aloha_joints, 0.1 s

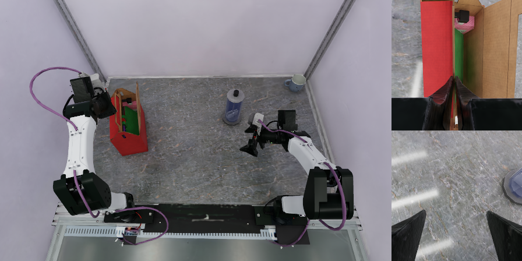R joints 0 78 43 -21 -58 -51, 283 -171 126, 28 86 -43, 95 -32 -1, 86. L joints 14 80 79 -44 9 -7, 364 364 240, 71 2 -70, 21 -96 19, 2. Camera -153 -5 970, 50 4 -87, 2 -100 -4
[0.250, 1.396, 1.379, -0.765, 0.161, -0.116, 0.03, 0.000, 1.353, 0.749, -0.372, -1.020, -0.893, 1.00]

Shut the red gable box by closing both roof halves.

[0.209, 1.395, 1.323, -0.725, 0.080, -0.117, 0.00, 0.000, 1.353, 0.749, -0.372, -1.020, -0.893, 1.00]
